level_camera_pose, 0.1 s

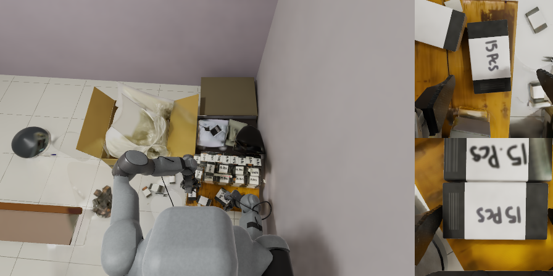R 114 1452 243, -28 94 21, 59 -1 81, 99. L -118 1398 302, 0 98 -18, -100 0 0, 78. Camera 1469, -1 90 43, 100 1 0
R528863311472594521559499581099 L471850325500598482400500500078

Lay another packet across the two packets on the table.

R529858310472594521559500581100
